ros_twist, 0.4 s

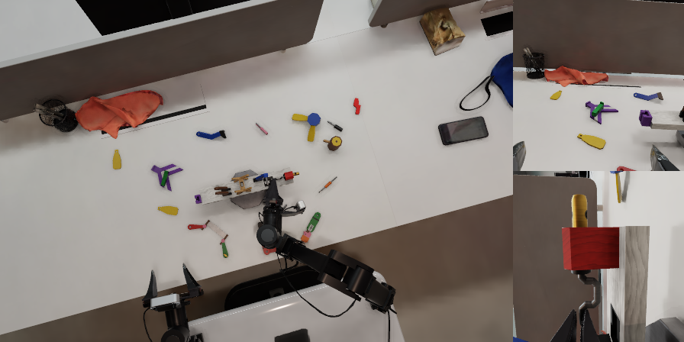R 425 -67 99, 95 -29 -13, -13 2 -99, 6. L 247 292 174, 100 -5 -2, -4 -100 5, 88. Camera 277 27 1353, 16 -4 -99, -26 -97 0

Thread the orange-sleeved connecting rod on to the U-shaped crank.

right_twist: {linear: {x: 0.001, y: -0.006, z: 0.002}, angular: {x: 0.00, y: -0.01, z: -0.02}}
right_gripper: {position: 0.015}
left_twist: {linear: {x: 0.000, y: 0.000, z: 0.000}, angular: {x: 0.00, y: 0.00, z: 0.00}}
left_gripper: {position: 0.088}
